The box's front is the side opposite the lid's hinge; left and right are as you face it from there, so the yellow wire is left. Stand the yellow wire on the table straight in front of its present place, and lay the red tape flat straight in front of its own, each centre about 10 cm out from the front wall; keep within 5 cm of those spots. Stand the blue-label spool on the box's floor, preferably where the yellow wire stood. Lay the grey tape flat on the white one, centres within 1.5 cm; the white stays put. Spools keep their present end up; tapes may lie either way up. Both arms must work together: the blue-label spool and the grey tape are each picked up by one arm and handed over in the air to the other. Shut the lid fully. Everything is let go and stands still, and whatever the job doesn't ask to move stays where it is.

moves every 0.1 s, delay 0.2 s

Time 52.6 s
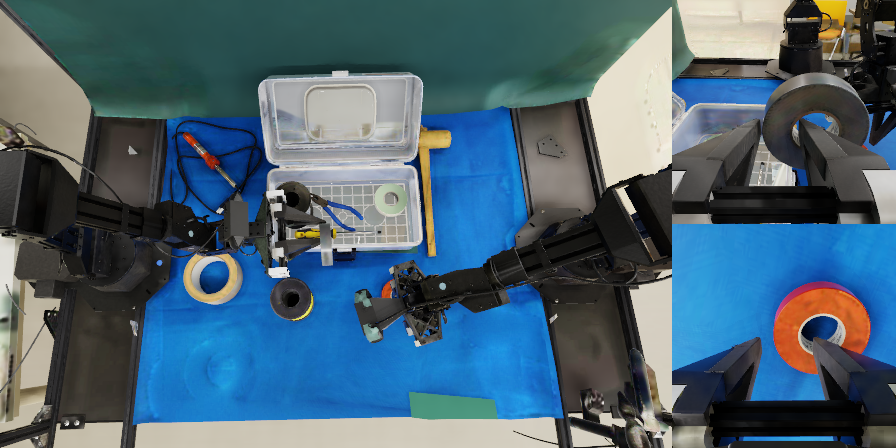C574 R536718265489599497470500595036 L496682295600500507507500400024

R483479514494506522500
R483481513494505523500
R483482512495505523500
R484482512495505523500
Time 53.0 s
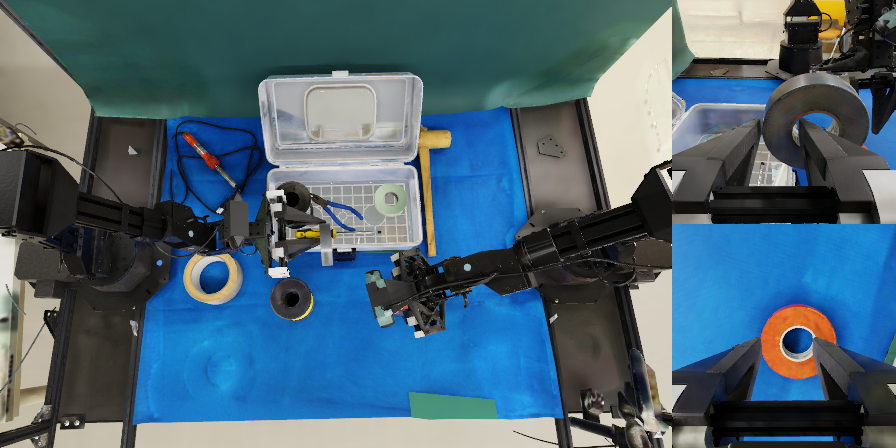C574 R531710267468594492474500597036 L496682295600500507507500400024

R484482512495505523500
R483481513495505524500
R483481513495505523500
R483481514496506523500
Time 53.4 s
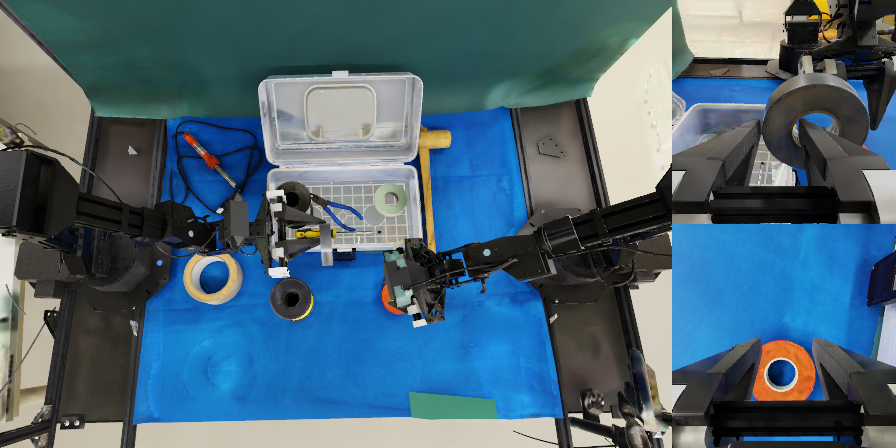C574 R524703271440579488479500598036 L496682295600500507507500400024

R483482514496505523500
R483482514496504524500
R484482513497503524500
R485484512497503523500
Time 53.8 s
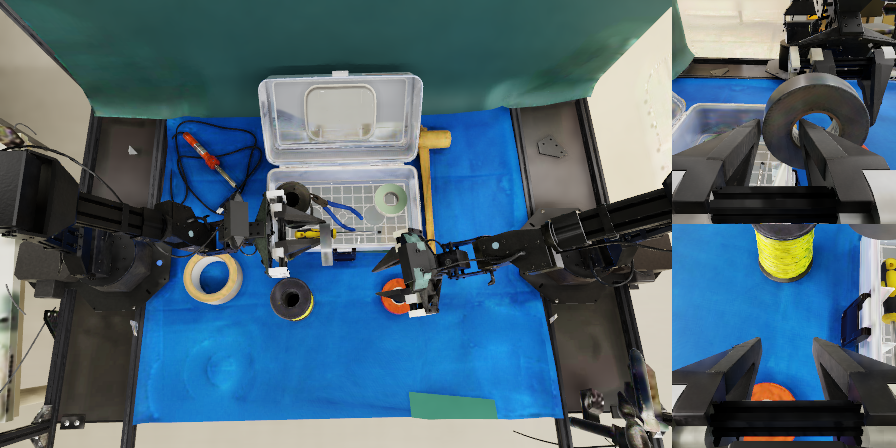C574 R518696275420558488485500599036 L496682295600500507507500400024

R485485513497504523500
R485484514497504523500
R485485514498504522500
R486486513498504522500
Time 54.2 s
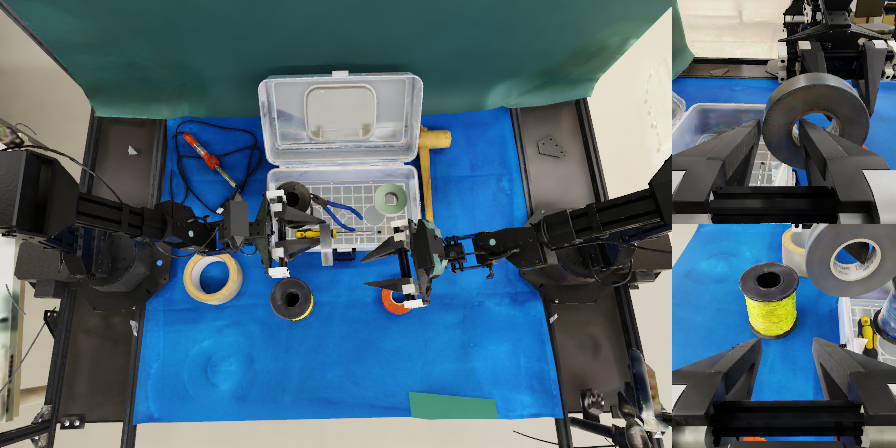C574 R512689279406532489489500599036 L496682295600500507507500400024

R487486513498504522500
R491490510499503516500
R493492508499502511500
R495495505499501506500
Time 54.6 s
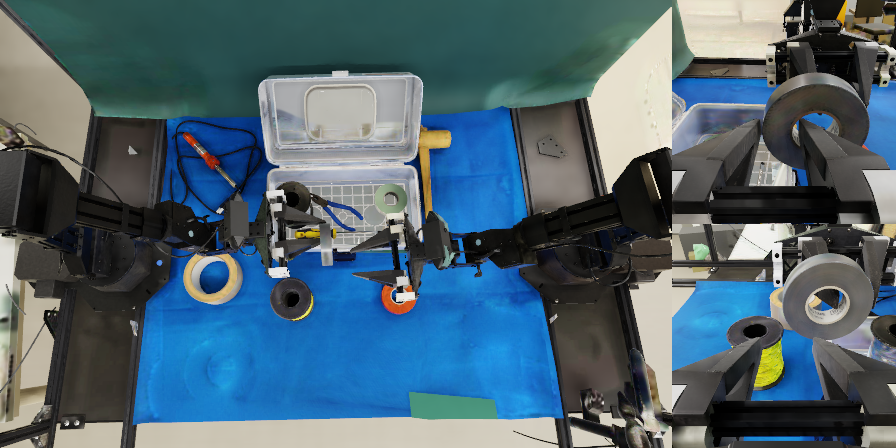C574 R507684282401507492492500600036 L496682295600500507507500400024

R496496503499501503500
R497497503
R497497503
R497497502
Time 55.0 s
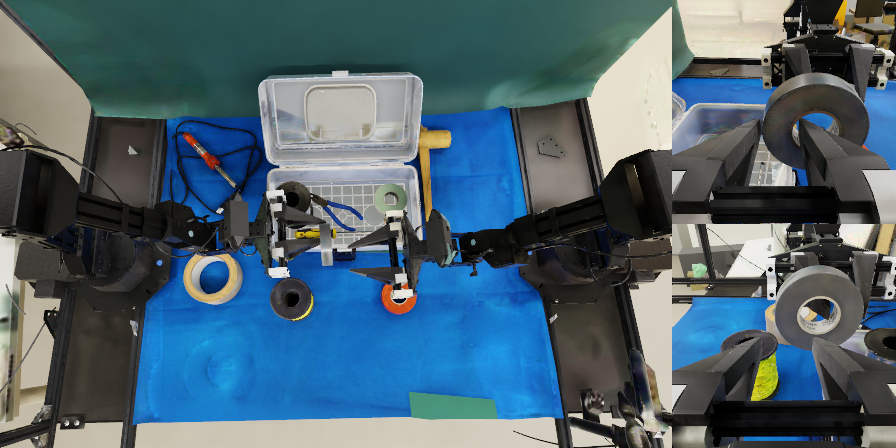C574 R507683283400501493493500600036 L496682295600500507507500400024

R497498502
R499499502
hold
hold
hold
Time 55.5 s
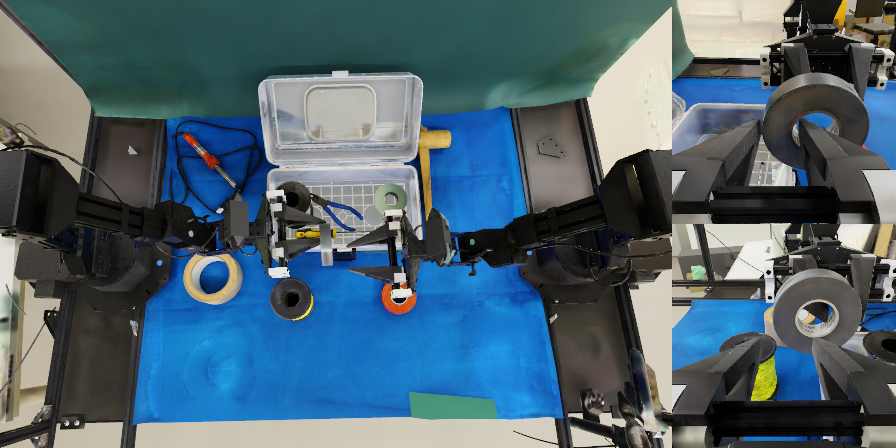C574 R506682284400500494494500600036 L496682295600500507507500400024

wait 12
R496498498501499501500
R492494497
R489495497
R487498498
R491501498
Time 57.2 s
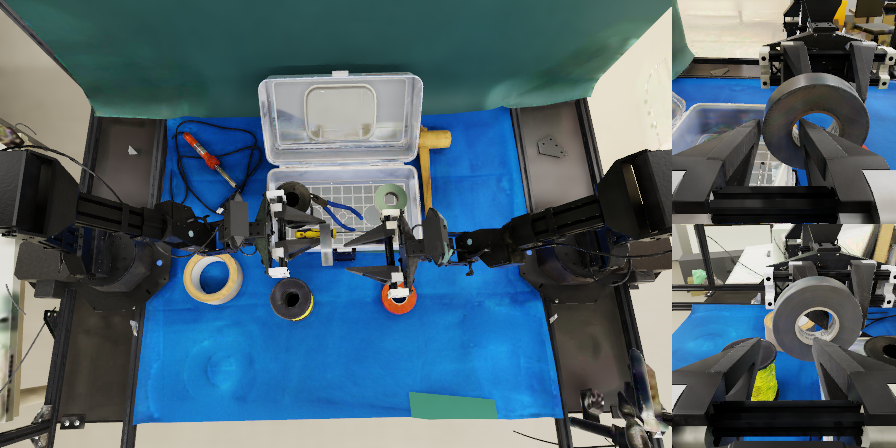C574 R504681284400499494494501600036 L496682295600500507507500400024

R491501498
R491501498
R490501499
R492501498
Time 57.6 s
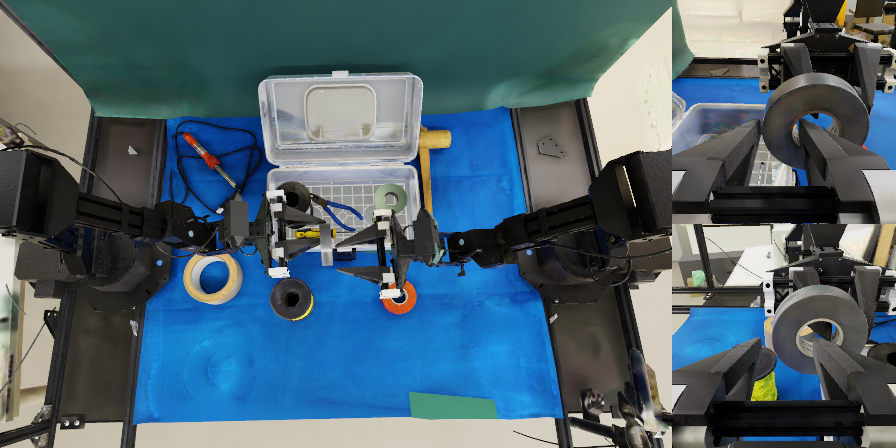C574 R501681283400499494494501600036 L496682295600500507507500400024

R493501499
R492500499
R492501499
R495501499
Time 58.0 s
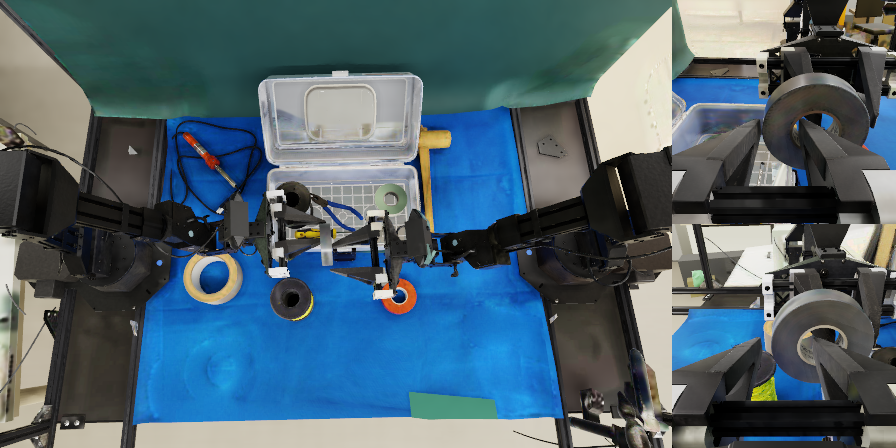C574 R498681283400499493493501600036 L496682295600500507507500400024

R498500500
hold
hold
hold
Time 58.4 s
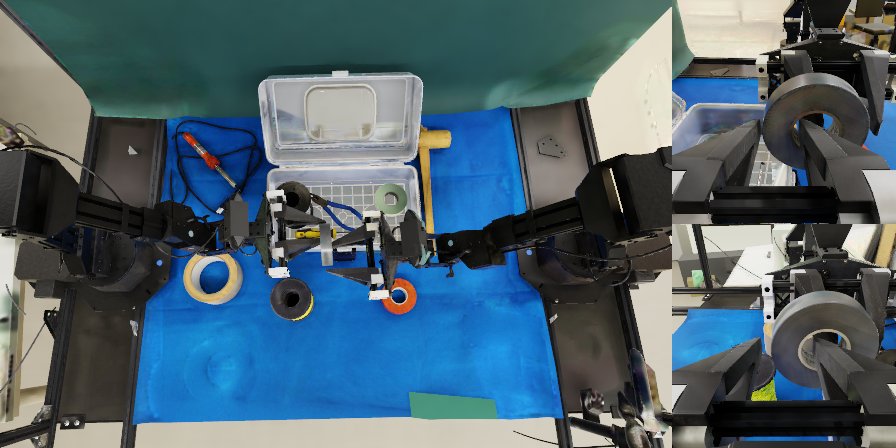C574 R496681283400499493493501600036 L496682295600500507507500400024

hold
R500499499500500500465
R500499500500500500465
R500499500500500500477
R500500499500500500477
R500499499500500500477
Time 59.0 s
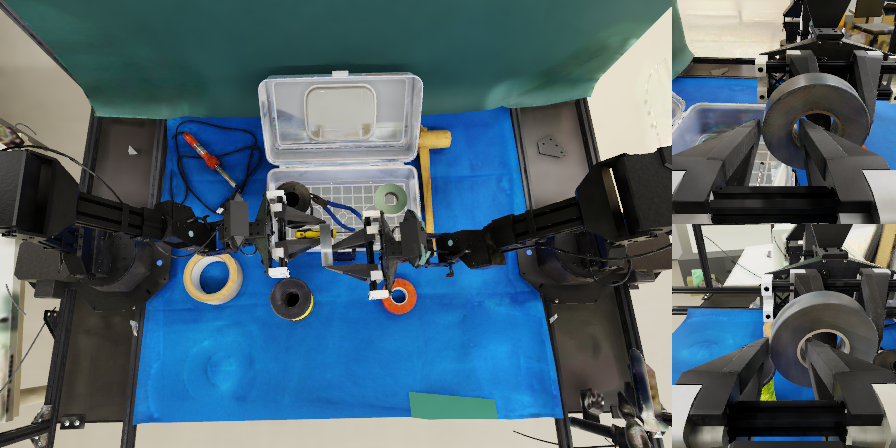C574 R496681283400499493493500600024 L496682295600500507507500400024

hold
hold
L500499501500500500514
L500499501500500500509
L500499500500500500507
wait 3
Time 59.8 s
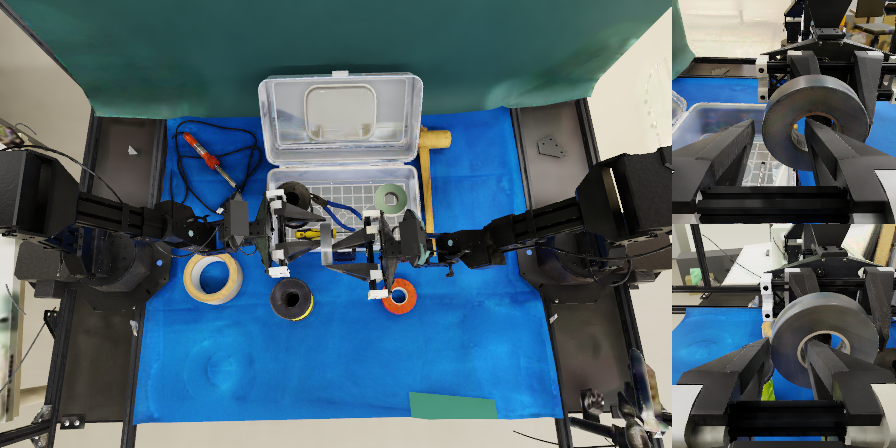C574 R496682283400500494494500600024 L496682295600500507507500400033

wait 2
R509500501500500499490 L491500499
R519501504500500497490 L481499498
R521504510500502489490 L473498506500498500500
R520509516500504482490 L469496513500496499500
R518512519500505477490 L469494523500493499500
R518514520500505476490 L471493528500491500500
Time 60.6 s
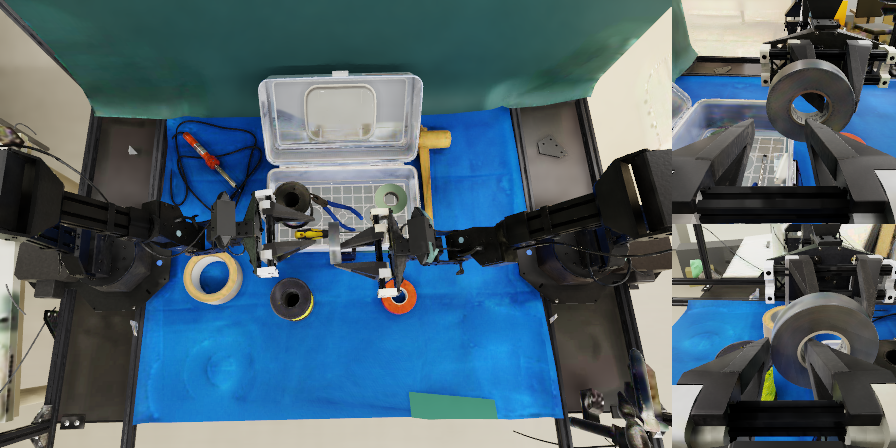C574 R500681284400503493493500600024 L491681295600500507507500400033

R517514520499505476490 L473493530500490500500
R517514520499505476490 L474494530500489500500
R515511519499505476490 L474495531500489501511
R514508519499505477490 L473495531500489501511
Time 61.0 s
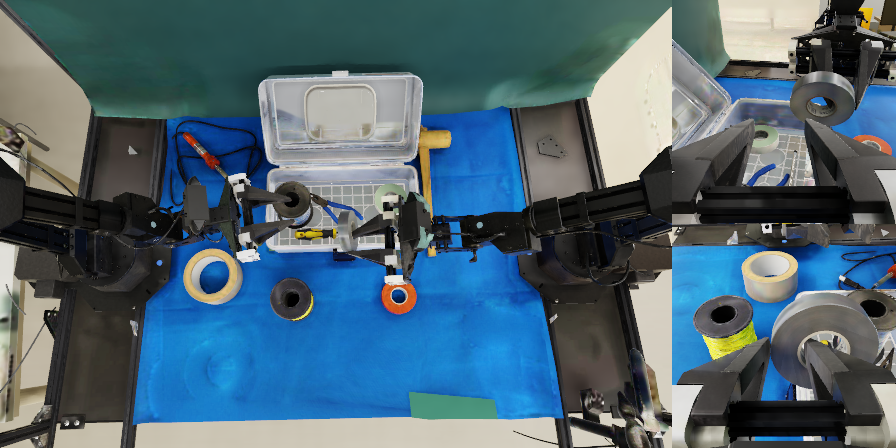C574 R506685290405530499499500600024 L481677304599498517517500401033

R513508519499505478490 L473496531500488501507
R513508520499505478490 L474496530499488501500
R513507519498505478490 L474496530499488501500
R513506518496506478490 L474498531499487502500
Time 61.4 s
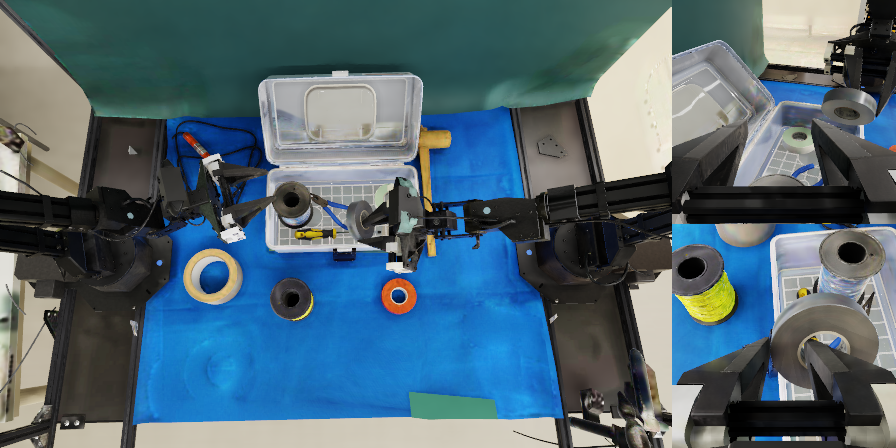C574 R512689297419559505505499600024 L470673315595496532532500405043

R514506517496506478490 L474498531499487502500
R513507517497505478490 L475497530499487501500
R513509518496506477490 L477498527499488501500
R514510519496506477490 L480499523499489501500
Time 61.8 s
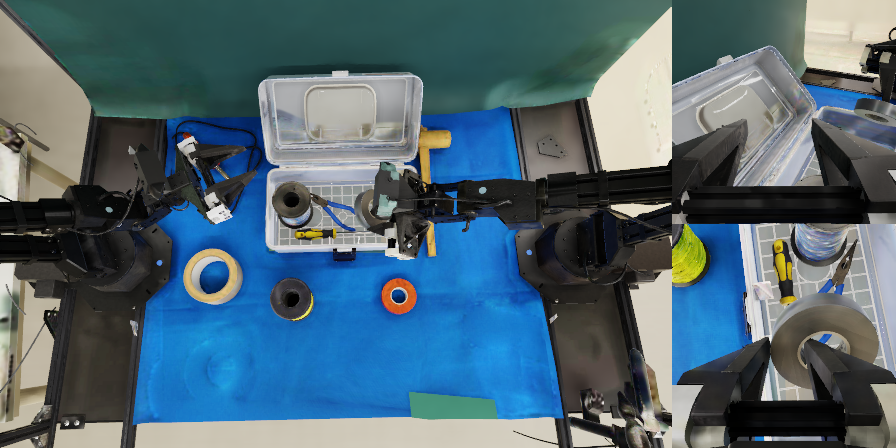C574 R517691303438578507511500599023 L461669325589495546546500411043

R515510519496506477490 L488503515499493502500
R515510519495506477490 L495505507499497502500
R513509518495506478490 L499508503
R512509515495506480490 L500507502
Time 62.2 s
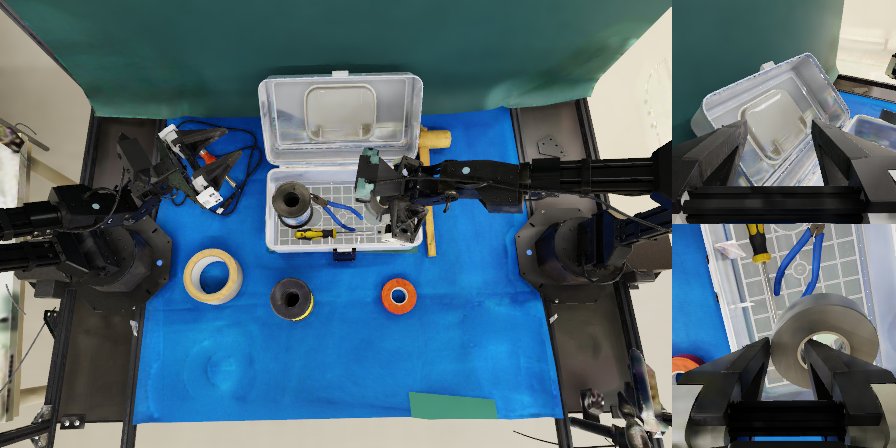C574 R522694309461592507517500598023 L455667332583494555555499417043

R509507512496504484490 L500507501
R508506510497504487490 L500507501
R507504508497503489490 L500506501
R506505508497503490490 L500504501
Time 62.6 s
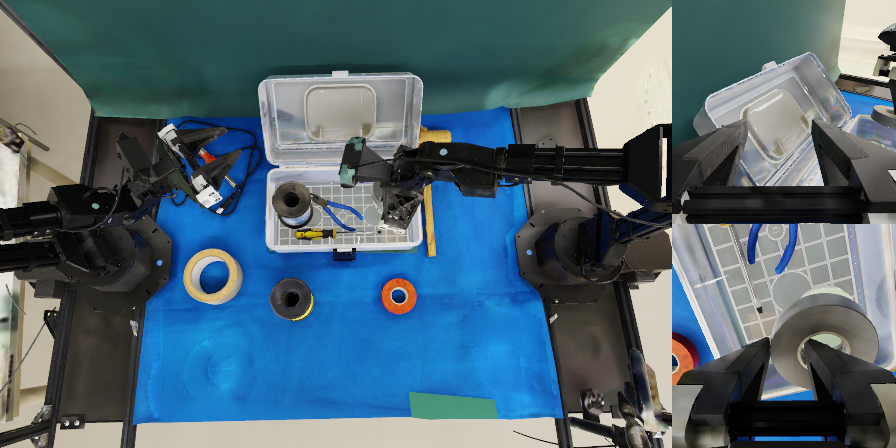C574 R526696314482598505523500597023 L455667332583494555555500417043

R506504507497503491490 L499503501
R505504507498502492490
R504503506498502493490
R504503506498502493490
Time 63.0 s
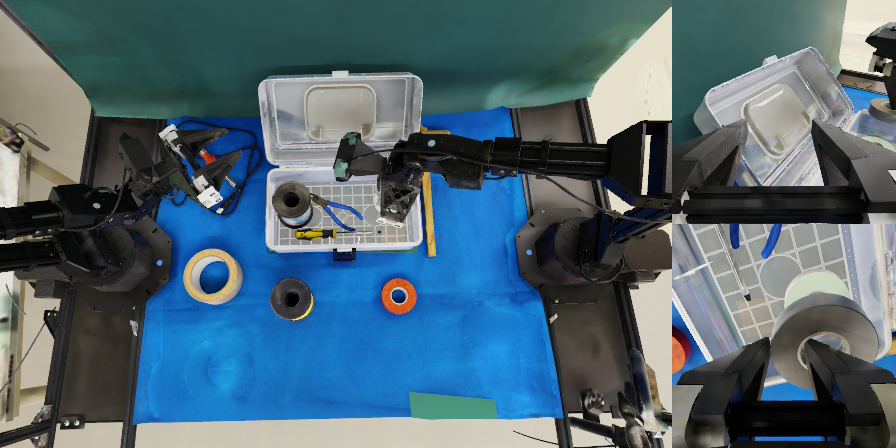C574 R528697316493600502526499597023 L455668332583496556556500417043

R503502505499502495490
R502502503499501497490
R500502501
R500502501
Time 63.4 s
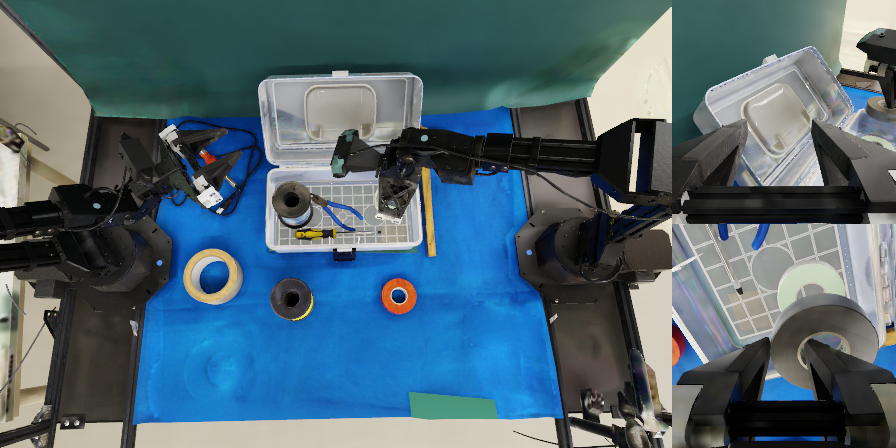C574 R529698318499600501527499596023 L455668332583496556556500417043

hold
hold
hold
hold
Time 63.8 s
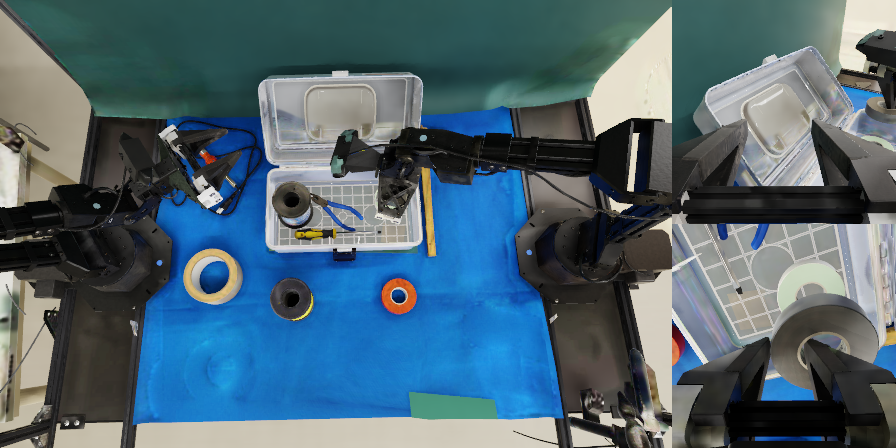C574 R529698318500600501527499596023 L455668332583496556556500417043

hold
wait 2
R500509500 L504501505503499505500
R499518500 L508501510506498509500
R500530500 L514499517510498514500
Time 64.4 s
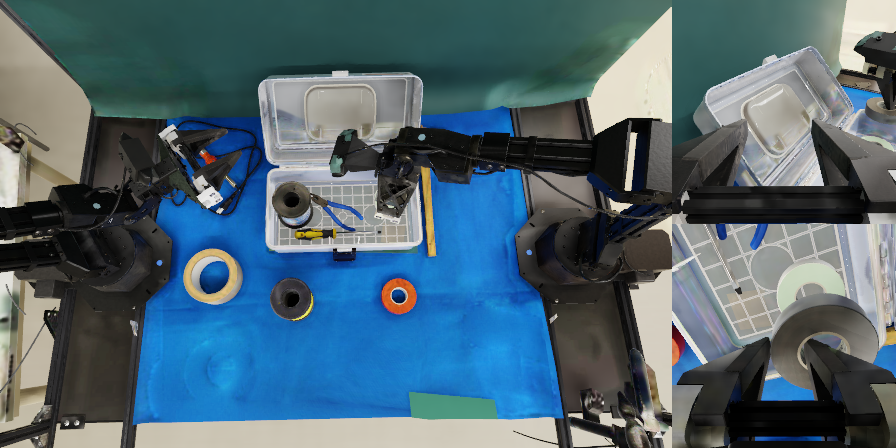C574 R529699318500600501527499596023 L455669332583497556556500417043

R503538499 L517497521512498516500
R505537498 L518497523512498517500
R505532498 L519496523513499518500
R505526498 L519495523513500518500
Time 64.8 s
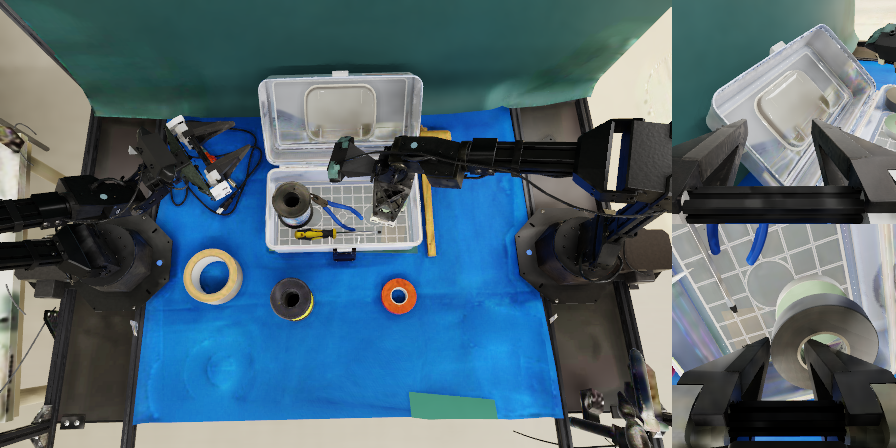C574 R528706318499600501528499596023 L458670337582504557556516419043

R505523497 L519495524512501517500
R506517497 L519495523512502517500
R506512498 L519494524512502517500
R506508498 L520494523512503518500
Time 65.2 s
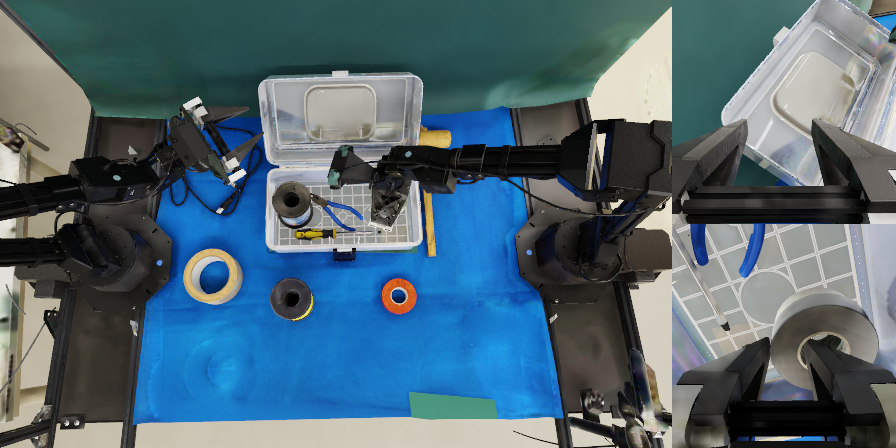C574 R528715318499600501528499596023 L464671345579517559548543423043

R506506497 L520494523512503517500
R505504497 L519493523512504517500
R506504497 L519492523512504517500
R506504498 L519492524511505517500
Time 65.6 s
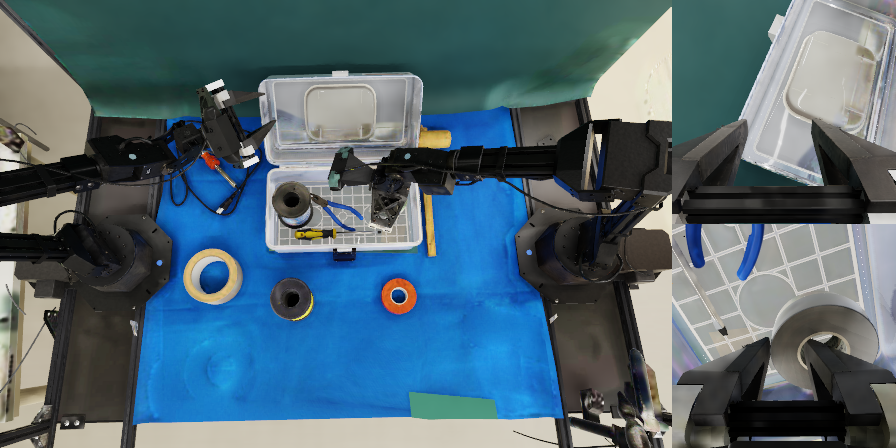C574 R528717318499600501528499596023 L469672352576527559534561428043

R506504497 L520491524511505516500
R504503498500500498520 L522494526510505514500
R502502499500500499520 L525496526508505512500
R501501500500500499517 L525498524505503507500
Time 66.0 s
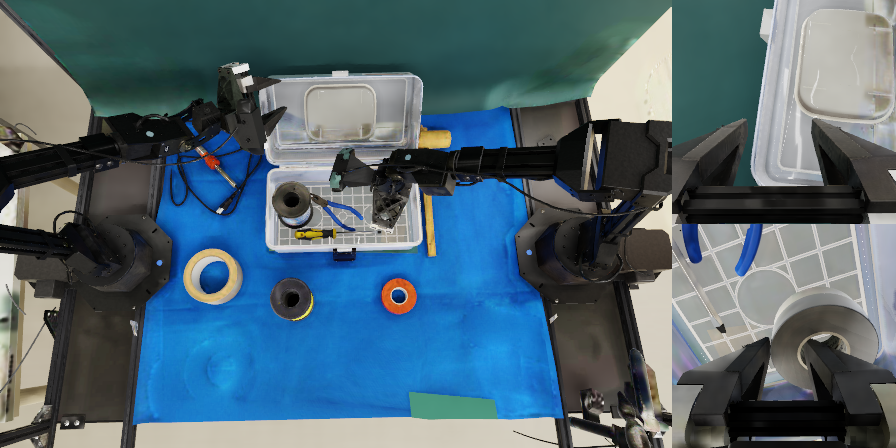C574 R529717318500600501528499596025 L476674361572539558510576436043

L524499522504502502500
R501494499 L521498517
R500488500 L519495515502500498500
R499473500 L513491510502499497500
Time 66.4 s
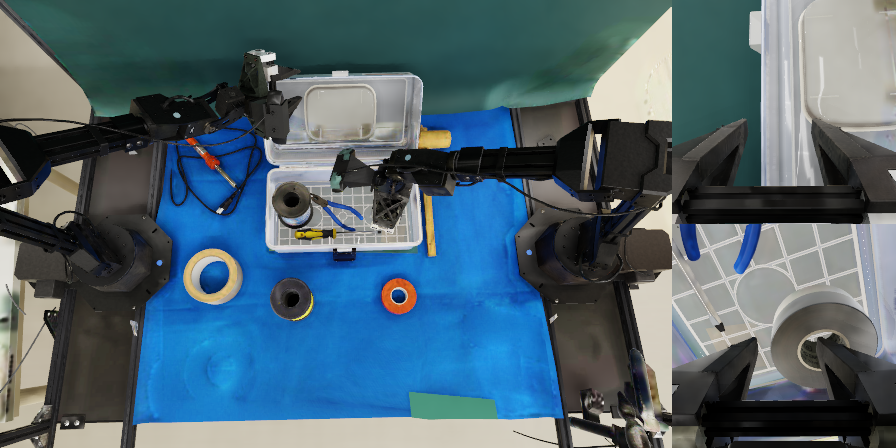C574 R529718318501600501528499596042 L483678368569544557499579439043

R496459501 L508486506502499497500
R493452502501500504500 L505485502502500497500
R493450502501498505494 L505485500501501497500
R493450502500497506494 L505485501501501497500
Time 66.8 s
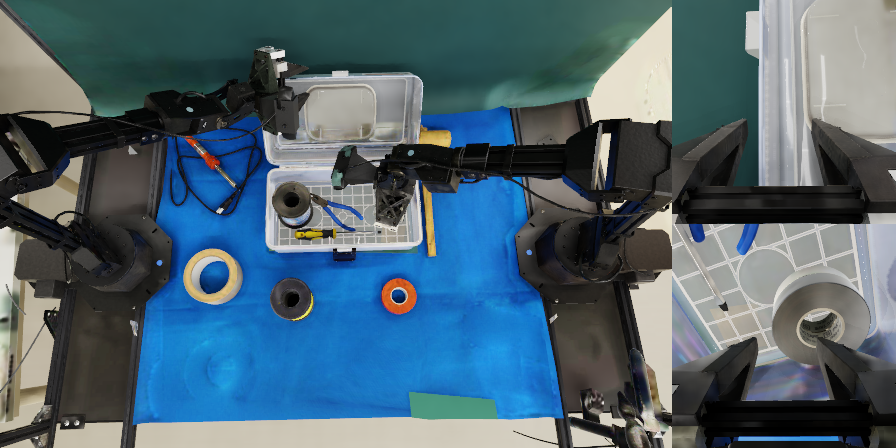C574 R531711318504600500528499596042 L486679371569545557499579439043

R494448502500496506500 L504485502502500497500
R495462501500497505500 L502488501502500498500
R495462506500497507493 L501490500
R494458510499495510493 L502491500
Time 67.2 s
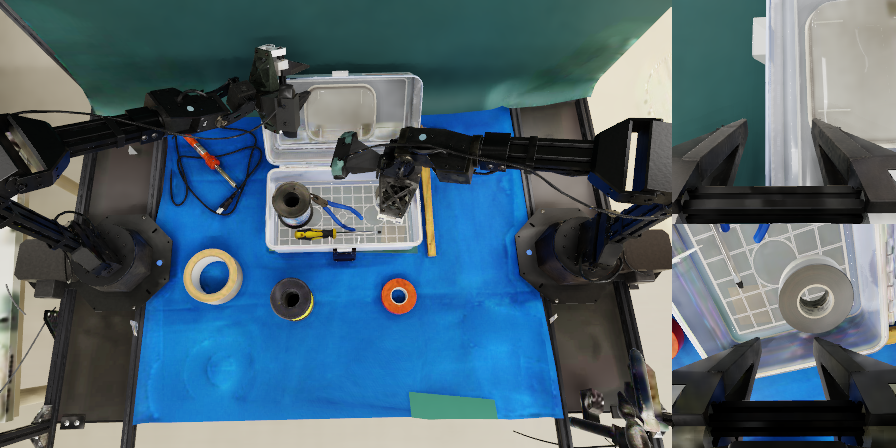C574 R530697317501600499524501597037 L487678372569544557500579439043

R493450514499494512500 L501493500
R495462511499496509500 L501497499
R495465515499497510491
R494465521500495512491
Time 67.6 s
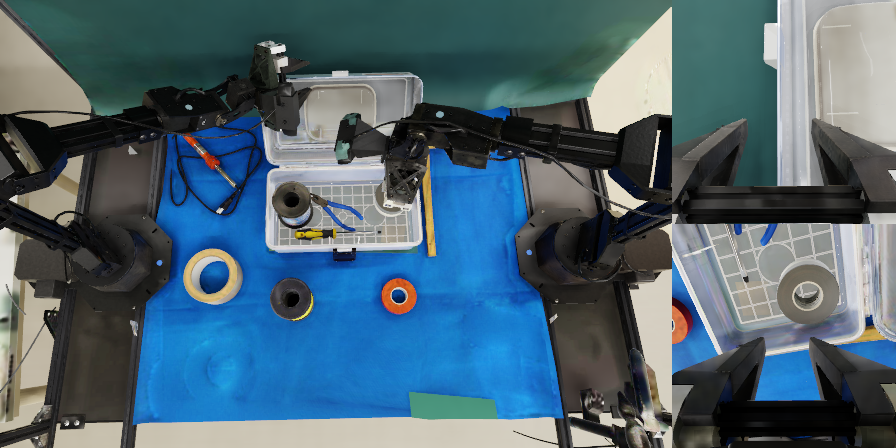C574 R529686320493600497518504598031 L487676372570542557501580440043

R494459528500495515495
R495468522500497511500
R495469522501497512491
R493467525502495514491
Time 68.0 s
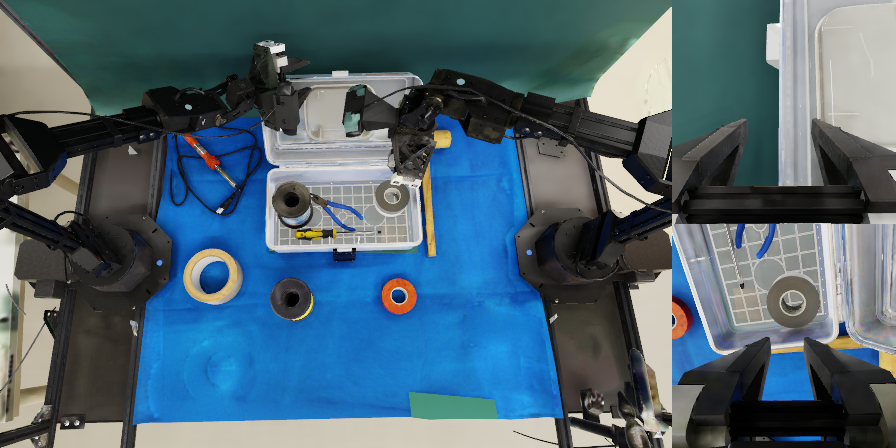C574 R529677327483598494512508599023 L487676372570542558501580440043

R494463531502494516495
R495470525502497512500
R495469524503497512486
R494468522504495512486
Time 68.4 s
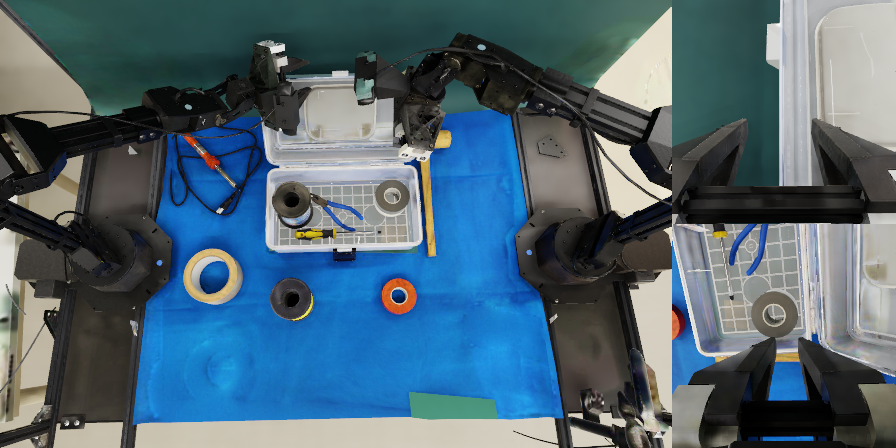C574 R528670335471596493505509599015 L487676372570542558501580440043

R494468523504495513500
R496471523504496511500
R496478515503497508500
R495481511502498507500
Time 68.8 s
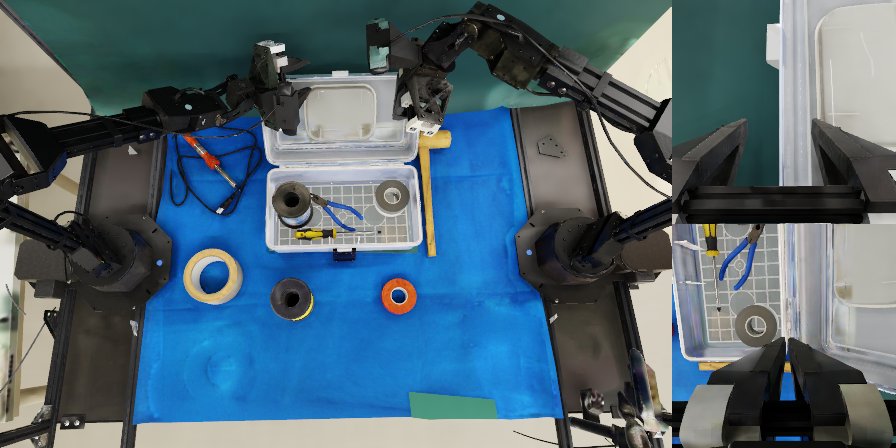C574 R526662343461592494499506600000 L487676372570542558501580440043

R495484510502497506500
R495485511502497506500
R497486511502498506500
R496487510502499505500
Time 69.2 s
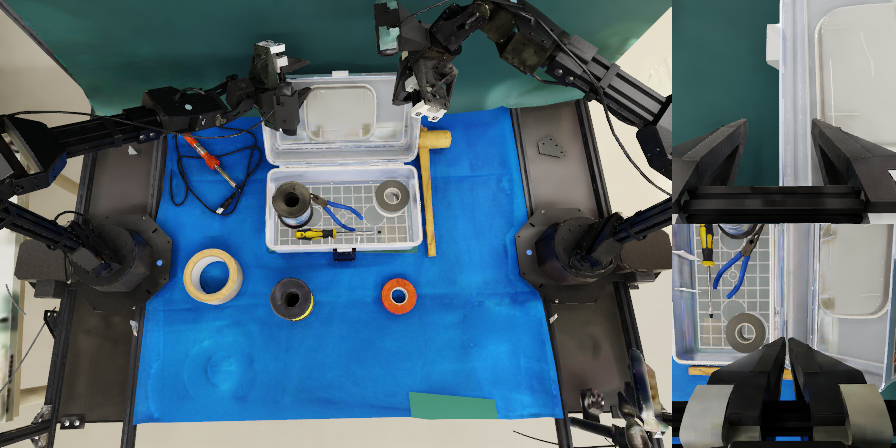C574 R526658346456590494496504600000 L487676372570542558501580440043

R496487509502499505500
R496487509502498505500
R496487509502498505500
R496490506501499504500
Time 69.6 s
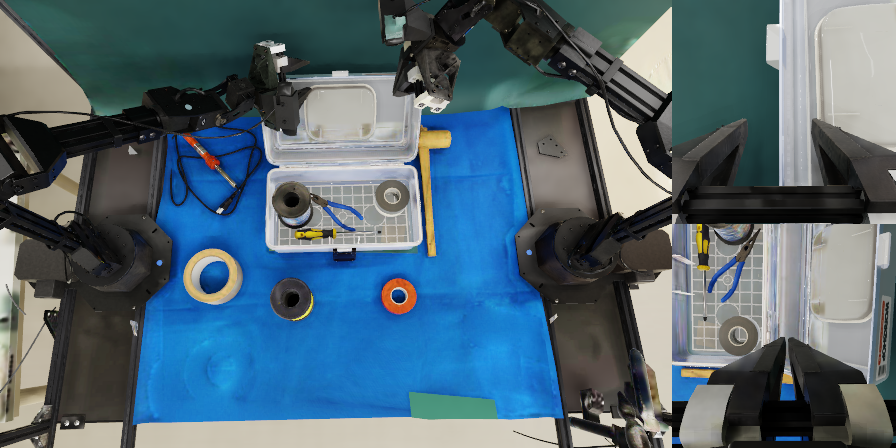C574 R526656349453588495494503600000 L487676372570542558501580440043

R497492504501500503500
R497493503
R496493502
R497493503
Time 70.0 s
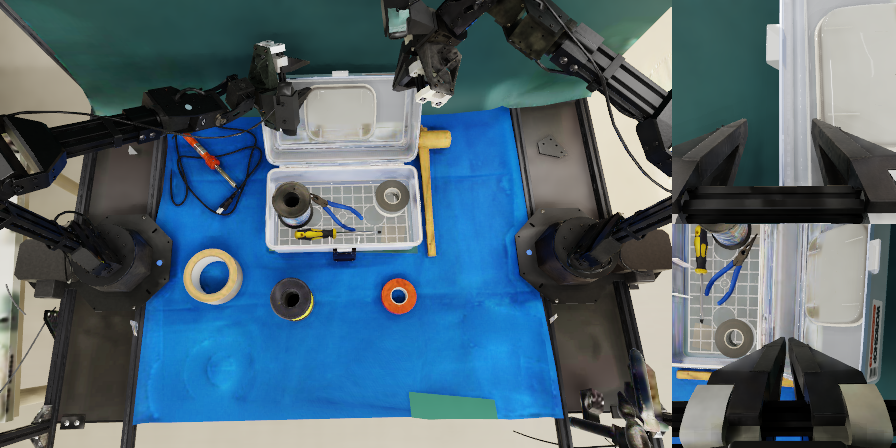C574 R525655350451587495493502600000 L487676372570542558501580440043

R497493502
R497494502
R498496502
R499498500
hold
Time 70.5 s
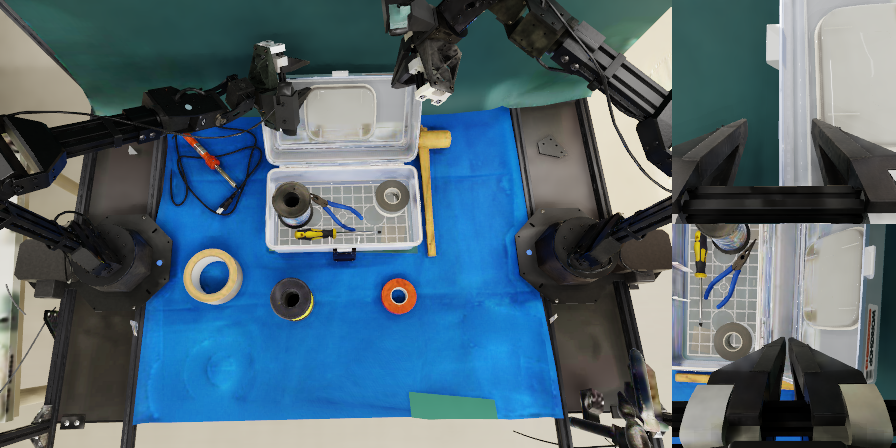C574 R525653351450586495493501600000 L487676372570542558501580440043

hold
L500500500500500500460
L500500500500500500460
L500501500500500500470
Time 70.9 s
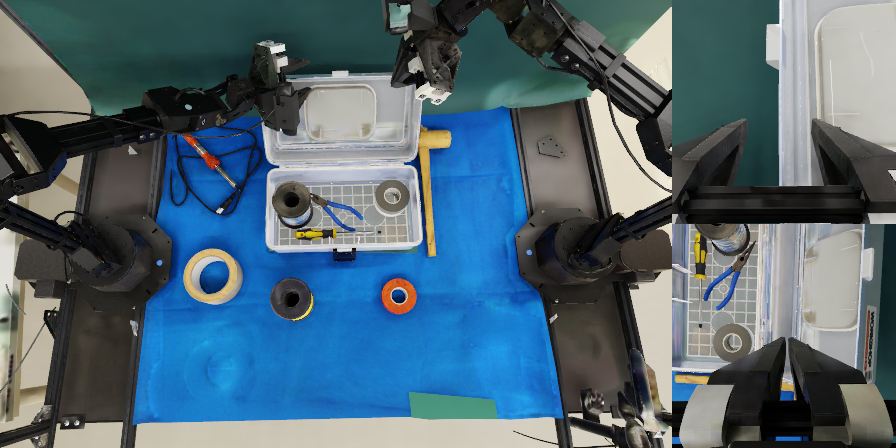C574 R525653351449586495493501600000 L487676372570542558501580440036

L499500501500500499490
L498500503
L498500503
L498500502
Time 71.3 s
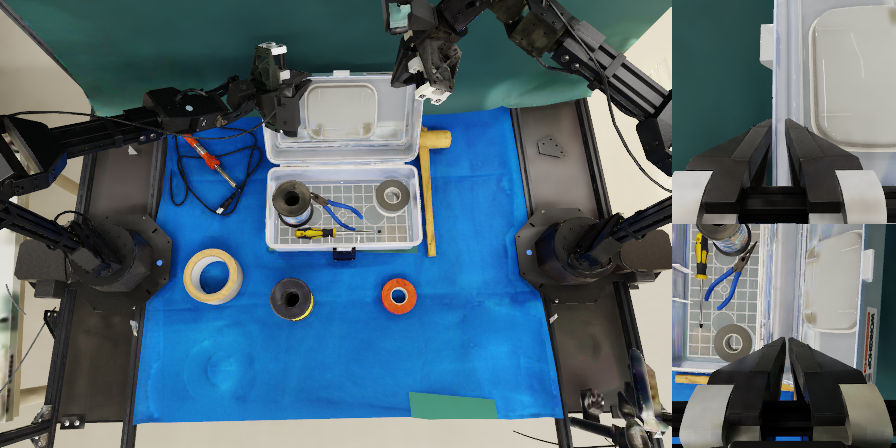C574 R525653351449586495493501600000 L488676371571542557501580440004

L498500502
L498501503
L498495498504499500497
L499491493507499500497
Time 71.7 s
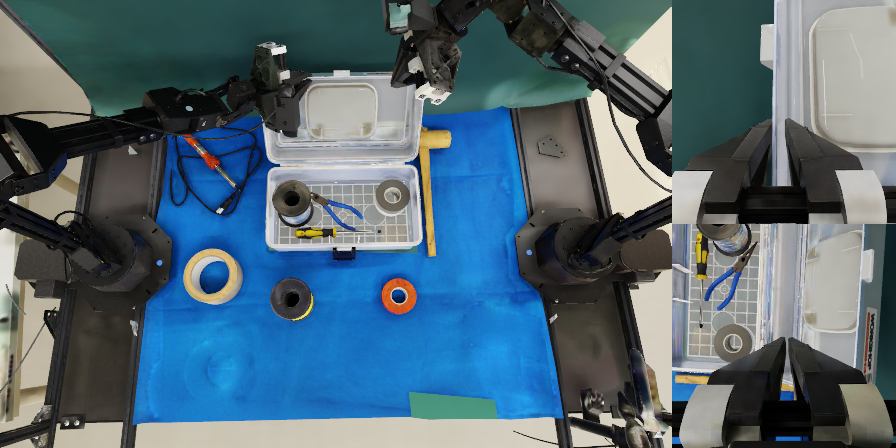C574 R525653351449586495493501600000 L488676371571542557501580440004

L499483482512499500496
L499476473516500500496
L499475466518500499496
L500476462518500498496
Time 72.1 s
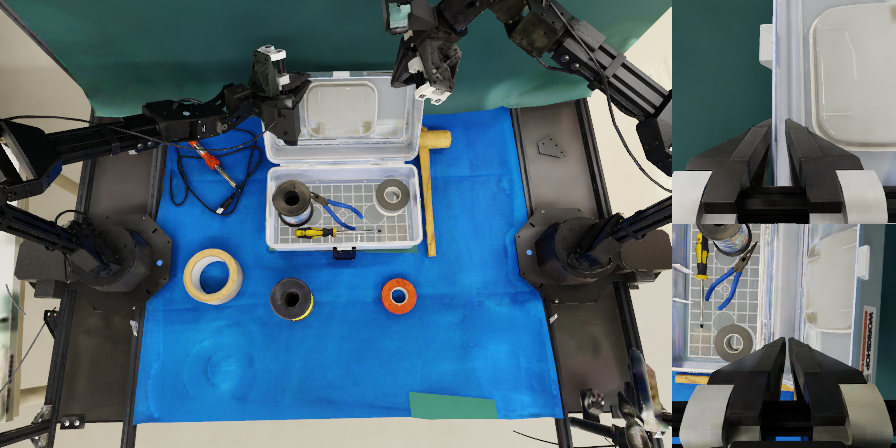C574 R525653351449586495493501600000 L488674369570538561500585447004

L500480460519500498496
L501482459519500498497
L501486459521500499497
L501489459521501500497
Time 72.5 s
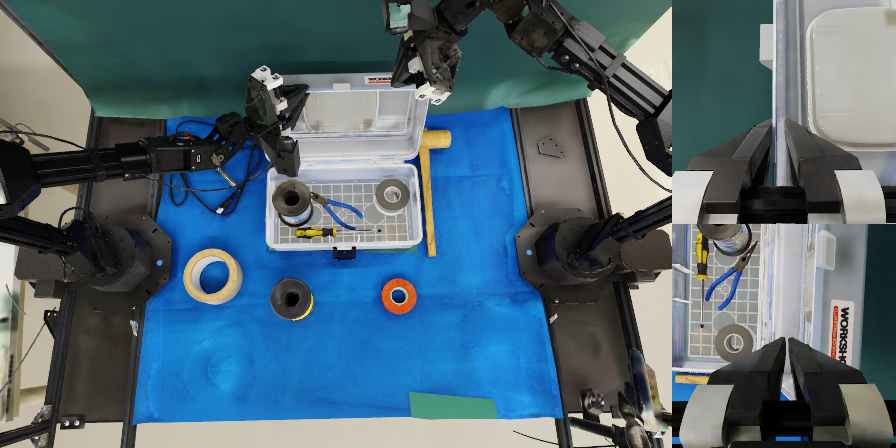C574 R525653351449586495493501600000 L488665356570520569500596472003

L501493459522501500498
L502496458523502500498
L503500458524502501498
L503503459523502501498
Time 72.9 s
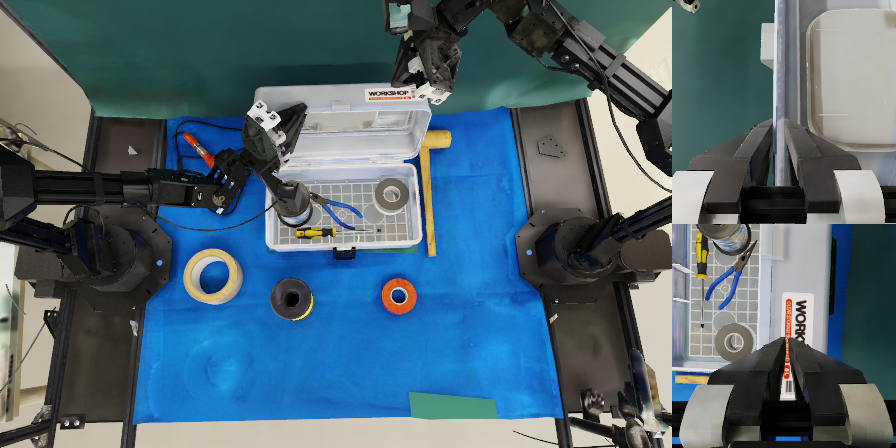C574 R525653351449586495493501600000 L487662345569504573500600495003

L504503470516502501498
L504505474514502501498
L504506474513503502498
L504507473514503503498
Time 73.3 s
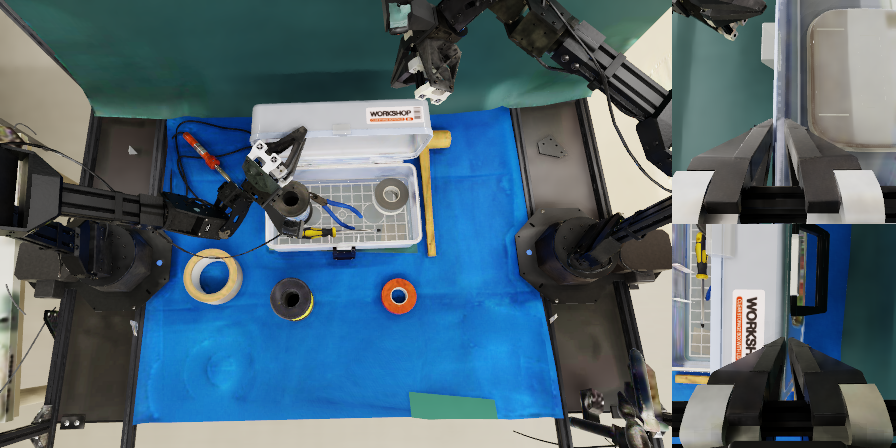C574 R525653351449586495493501600000 L487662334568484572500598521003

L503507476512503503498
L503508479510502503498
L503507482508502503498
L503508483507502503498
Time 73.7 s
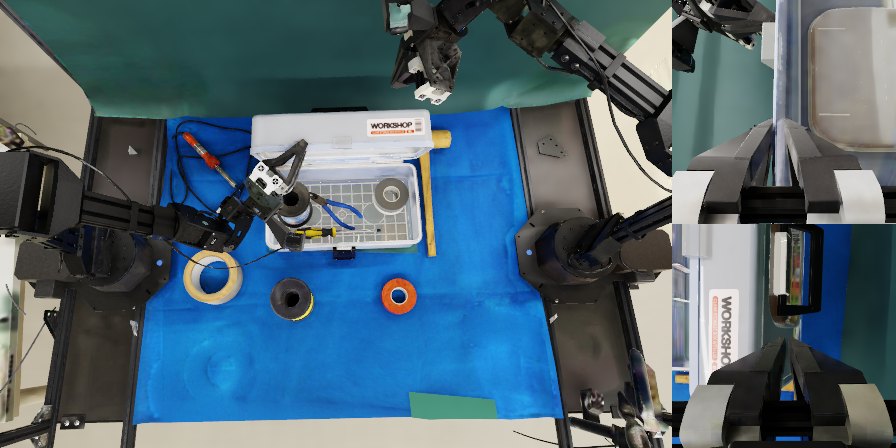C574 R525653351449586495493501600000 L488663328568475569500594534003

L503508484507503503498
L503508483507503503498
L503508484507503503498
L503507487505503503498
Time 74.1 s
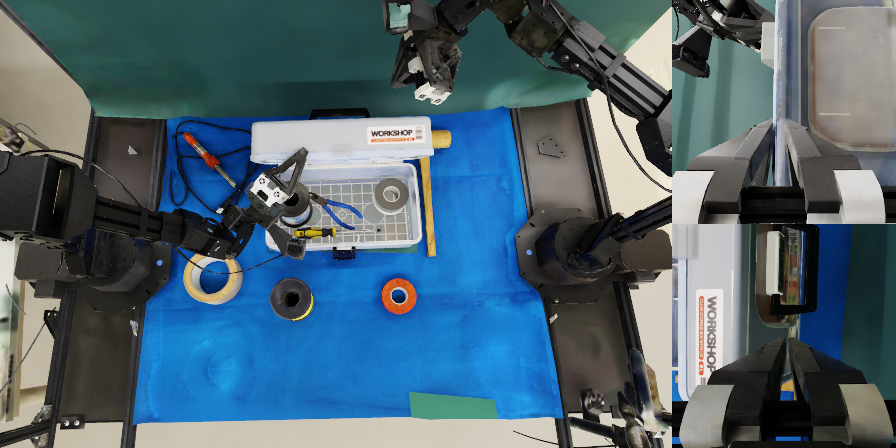C574 R525653351449586495493501600000 L488663325568471568499592540003

L503507489503502503498
L503506491502502503497
L503506491501503503497
L503506493501502503497
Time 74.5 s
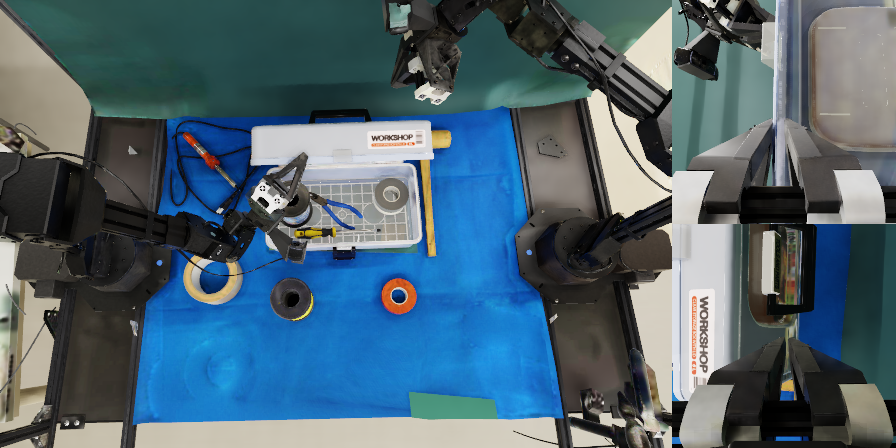C574 R525653351449586495493501600000 L488664323568468566499590545003

L504505492501503503498
L503505493501502503497
L503504493501502502497
L502504495
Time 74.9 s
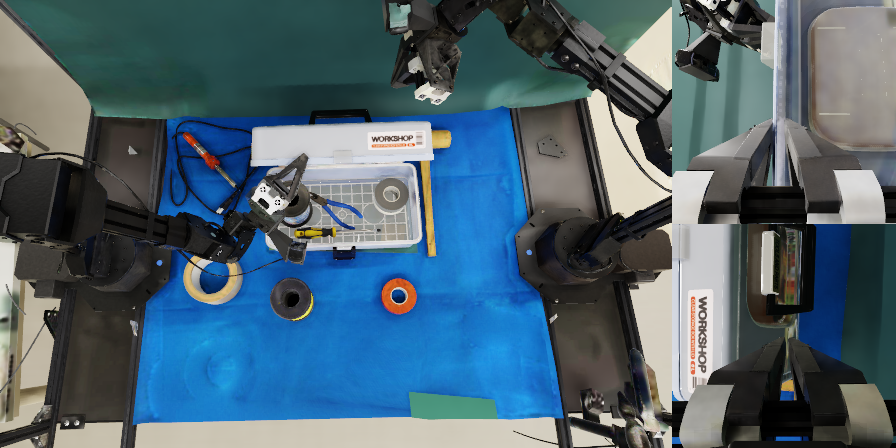C574 R525653351449586495493501600000 L488664323568468566499589545003

L502504496
L501503498
L501503499
L501502499
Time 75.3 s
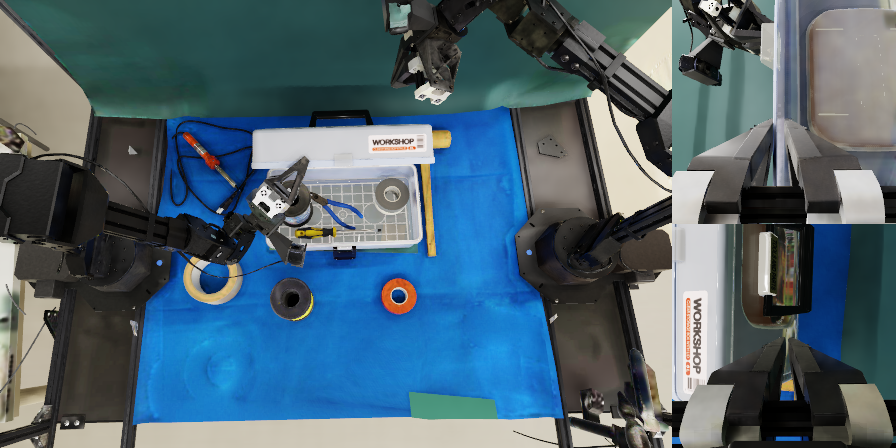C574 R525653351449586495493501600000 L488665322569468565498589546003

L501502499
hold
hold
hold
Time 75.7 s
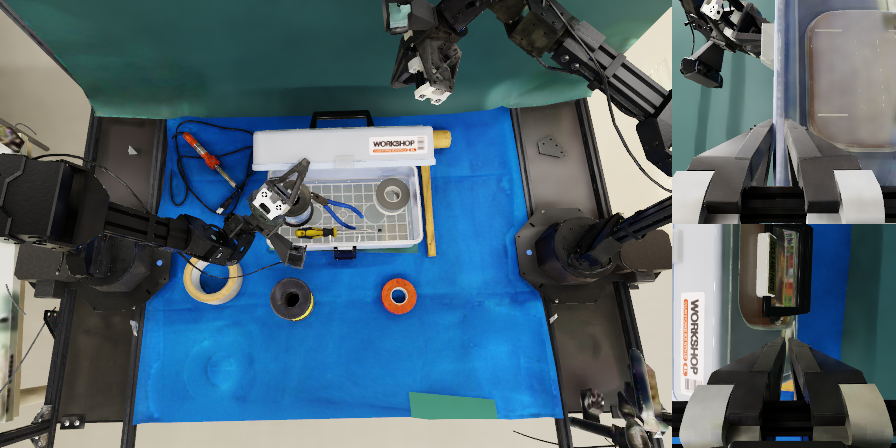C574 R525653351449586495493501600000 L489665321569468564498588547002

L500501501499500500524
L500501501499500500524
L499499502499499500517
L497497505
L497497504
L498496503
